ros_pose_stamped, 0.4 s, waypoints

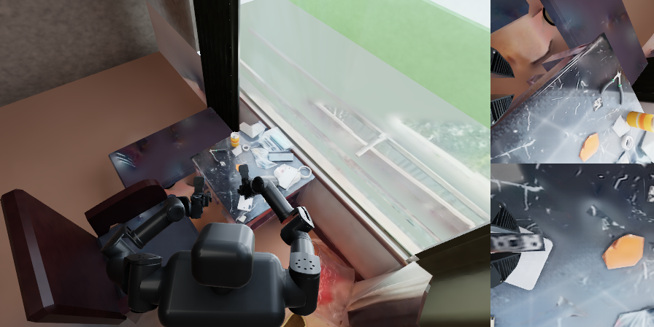R 555 -63 45, 36 8 -93, 25 -97 1, 22. L 490 149 133, 64 -3 -77, -5 -100 0, 19. Camera -100 -40 1354, 54 -1 -84, 2 -100 3
right_pose: {position: {x: 0.5545, y: -0.0627, z: 0.0454}, orientation: {x: -0.975, y: -0.125, z: -0.184, w: 0.016}}
right_gripper: {position: 0.0219}
left_pose: {position: {x: 0.4905, y: 0.1492, z: 0.1334}, orientation: {x: 0.940, y: -0.024, z: 0.341, w: 0.008}}
left_gripper: {position: 0.0188}

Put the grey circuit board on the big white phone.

right_pose: {position: {x: 0.5631, y: -0.0561, z: 0.0441}, orientation: {x: -0.983, y: 0.020, z: -0.184, w: -0.006}}
right_gripper: {position: 0.0101}
left_pose: {position: {x: 0.4903, y: 0.1490, z: 0.1333}, orientation: {x: 0.940, y: -0.025, z: 0.341, w: 0.008}}
left_gripper: {position: 0.0187}
